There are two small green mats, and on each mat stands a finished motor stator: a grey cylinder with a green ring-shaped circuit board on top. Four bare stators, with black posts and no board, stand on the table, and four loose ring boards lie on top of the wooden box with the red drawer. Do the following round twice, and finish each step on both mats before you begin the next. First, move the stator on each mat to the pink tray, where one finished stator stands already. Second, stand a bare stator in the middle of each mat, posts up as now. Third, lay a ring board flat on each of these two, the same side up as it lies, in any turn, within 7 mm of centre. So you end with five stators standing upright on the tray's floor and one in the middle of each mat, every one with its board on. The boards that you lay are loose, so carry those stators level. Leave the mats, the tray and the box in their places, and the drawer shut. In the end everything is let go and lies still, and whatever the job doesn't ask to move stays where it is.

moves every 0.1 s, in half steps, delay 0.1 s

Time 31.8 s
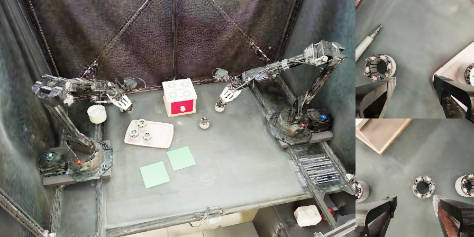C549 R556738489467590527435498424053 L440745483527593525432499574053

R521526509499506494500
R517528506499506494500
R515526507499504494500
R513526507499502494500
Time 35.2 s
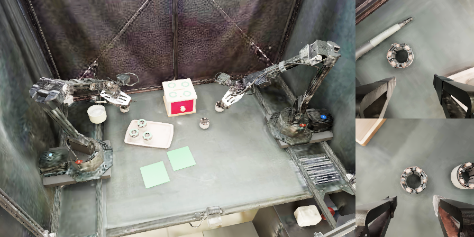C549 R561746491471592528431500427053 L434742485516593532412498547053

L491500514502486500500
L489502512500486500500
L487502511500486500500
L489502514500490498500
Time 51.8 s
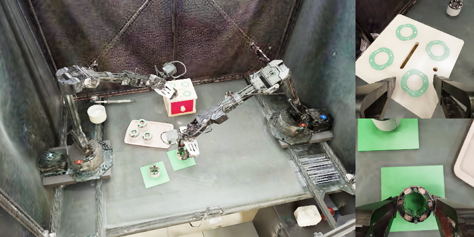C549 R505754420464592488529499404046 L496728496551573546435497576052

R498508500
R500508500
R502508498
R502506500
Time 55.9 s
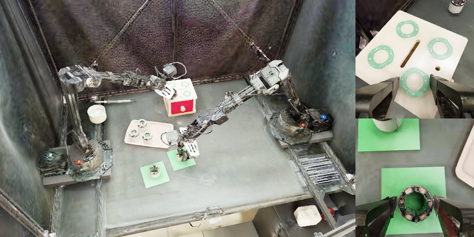C549 R505755420463592488530500405052 L496730496550574545435497576042

R510428492500498500500 L498498498500500502488
R516414485500496500500 L498490498498498500488
R533424473501494496500 L493468486500500498490
R549438464502490492500 L485444474503502497490
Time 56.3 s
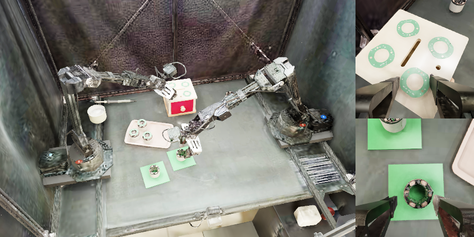C549 R508746419466593488531500405052 L496729496549575545435497576042

R563454459503488488500 L474452453503504497490
R570466463505488485500 L466472435503506497490
R572472461506488483500 L462494424500508498490
R572478463506488483500 L460504421500508500490
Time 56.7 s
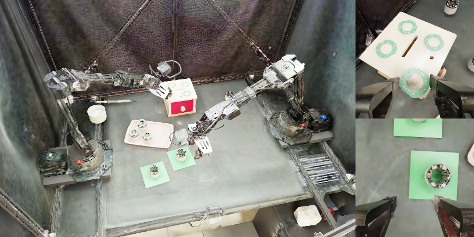C549 R519740412474596489538500408052 L490723489551573546435497576042

R562480469505490487500 L462508424500508500490
R555484475505492489500 L460512423500510500490
R544486479502494492500 L460516423500510500490
R535486483501496494500 L458518425500510500490
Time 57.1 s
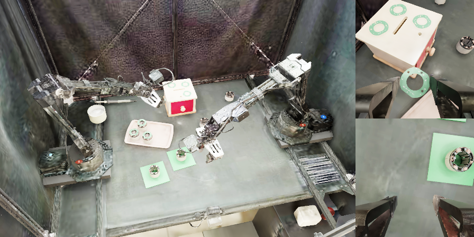C549 R530738406483598491545499410052 L482724476553573544438498579042

R525490487501496496500 L460518423502512500490
R523492491 L460520421502512498490
R518494492500498498500 L464520422502514498490
R516494491 L467520421503516497490
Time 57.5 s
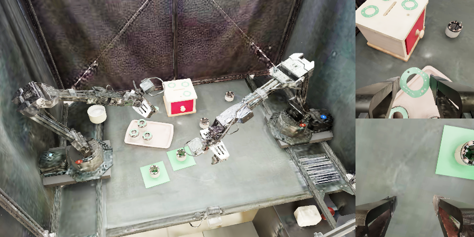C549 R535737404486599492547499412052 L475725464557571542443497582042

R513496495500498500500 L469522419503518497490
R512496494 L470524417503518495490
R505498497 L474526416503522495490
R502502498 L478526415503526495490
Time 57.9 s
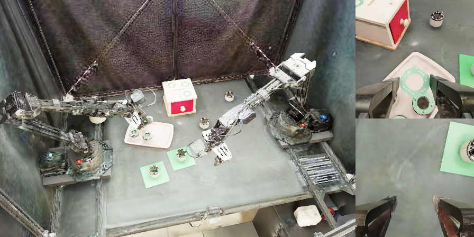C549 R537738403487599492549499413052 L469727450564567538451497587042

L483526414503530495490
L487526413503532495490
L496526411500534498490
R500496498 L502526410500538500490
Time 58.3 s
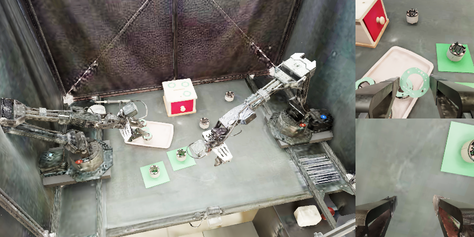C549 R537738403486599491549499413052 L466729436574562528466497594042

L511526414499538506490
R500496500 L516526413500538510490
R500496500 L523528417499538514490
L531524417501538515490
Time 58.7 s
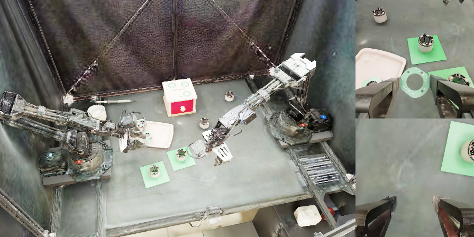C549 R537738403486599491548499412053 L468732421577562511488497599042

L536522422500534516490
L536520424501530515490
L524516450500520510490
L520518457502516511490
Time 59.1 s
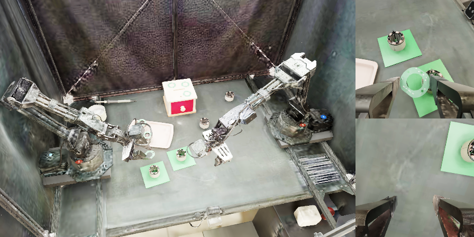C549 R537738403486599491548499412053 L473735409573568496508497600042

L519520461502514511490
L516518467502512511490
L512520472502510511490
L512522476502508511490
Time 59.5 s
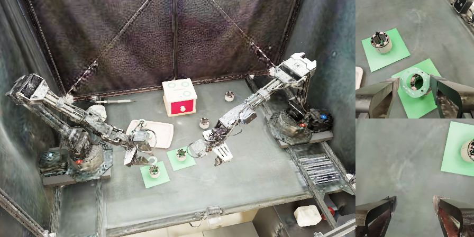C549 R537738403486599491548499412053 L476737403569571491515497599042

L508518481500506508490
L506518483501506504490
L505520487
L502516490
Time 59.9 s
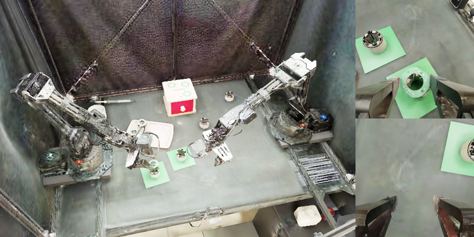C549 R537738403486599491548499412053 L477739401567573490518497598042

L500516492
L497520493
L497524493
L495526495
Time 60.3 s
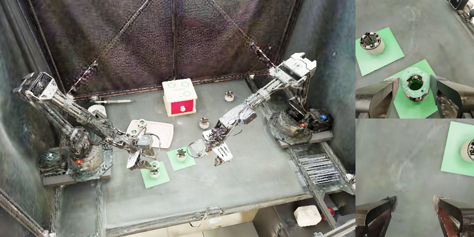C549 R537738403486599491548499412053 L478740401568573489519497598042

L493526494
L491526496
L491520496
L493516496
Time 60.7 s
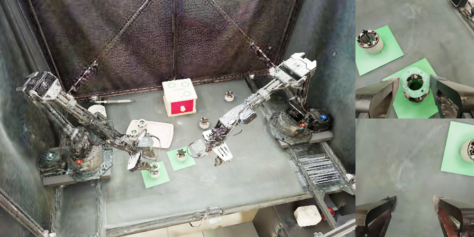C549 R537738403486599491548499412053 L478742400568573489519497598042

L491516496501502506490
L493514496
L493514496
L493512496
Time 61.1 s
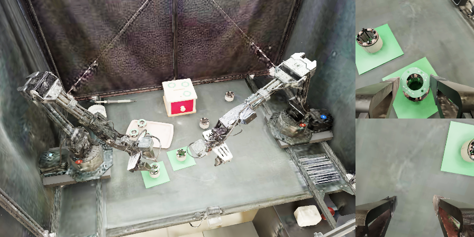C549 R537738403486599491548499412053 L478743400567573489519497598042

L496506499
L496504499
hold
L498504500
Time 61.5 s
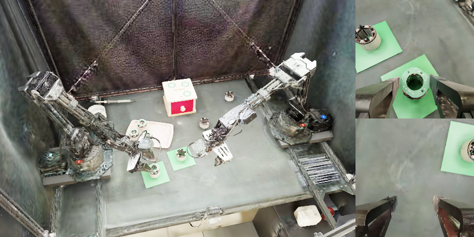C549 R537738403486599491548499412053 L477744400566574489519497598042

hold
hold
hold
hold
L500498500500500498514
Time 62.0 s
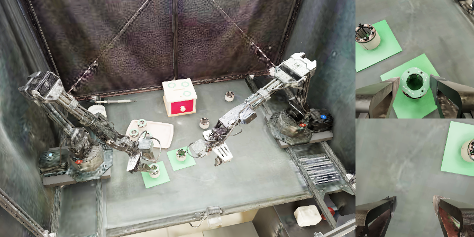C549 R537738403486599491548499412053 L477744400566575489519497598042

L500498500500500498512
L500500500500502500509
hold
hold
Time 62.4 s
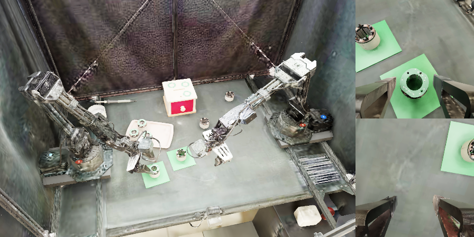C549 R537738403486599491548499412053 L477744400566574489520498598052

hold
L502496502
L501492504
L505466513499494496500
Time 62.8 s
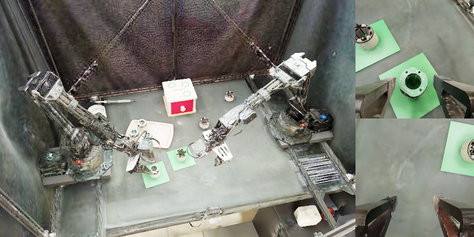C549 R537738403486599491548499412053 L477745399565575488521497598052

L512444521498490491500
L523436542499482487500
L528442558499476485500
L531452573501472488500
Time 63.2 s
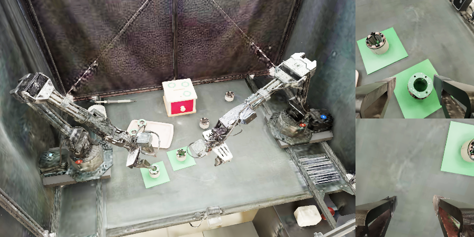C549 R537738403486599491548499412053 L478737404569572492515497599052

L534458575500470490500
L534462577501470494500
L534464577501472494500
L535466580503474497500
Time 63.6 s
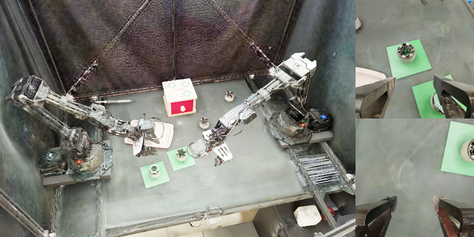C549 R537738403486599491548499412053 L483731416572569504497497600052

L533470581502474498500
L533474581500474500500
L534474584500474500500
L534476584500476500500
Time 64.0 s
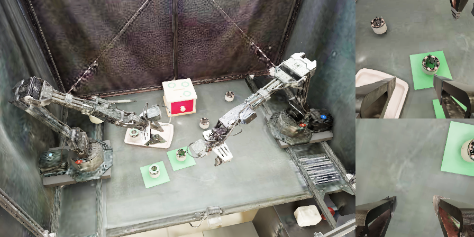C549 R537738403486599491548499412053 L488727430570569515482496598052

L534476584500476500500
L532478585502478500500
L534478586502478500500
L534476586500480500500
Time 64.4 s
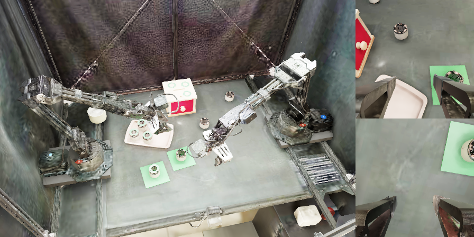C549 R537738403486599491548499412053 L493725443567571525469496595052

L534478588500480500500
L532480587500480500500
L532480587500482498500
L534478586500484498500
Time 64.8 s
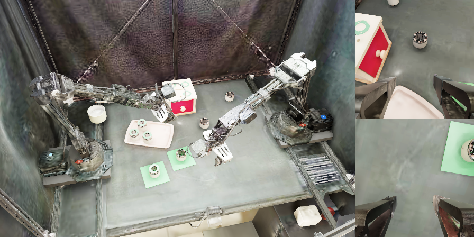C549 R537738403486599491548499412053 L498724457562572531459496591052

L532478587500484498500
L531480589500484498500
L532478587503486497500
L531476589503486497500
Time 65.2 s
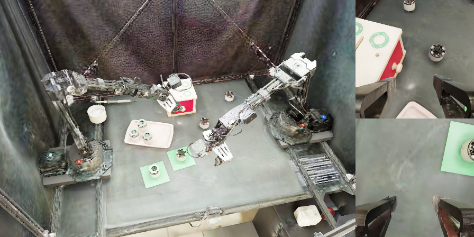C549 R537738403486599491548499412053 L504723471558573536451497587052

L529478589503488497500
L529480589503488497500
L528482584503488497500
L520482558503492497500
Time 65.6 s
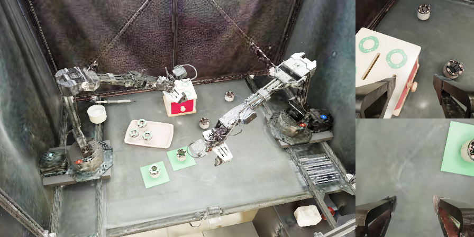C549 R537738403486599491548499412053 L509722485556573539445497584052

L517482551505494495500
L518488549503494497500
L514486540503496497500
L509488535
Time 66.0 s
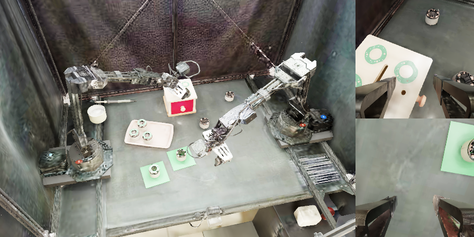C549 R537738403486599491548499412053 L512724492555573540443498582052

L507492532502496498500
L506488526
L505490524
L505488524503496497500
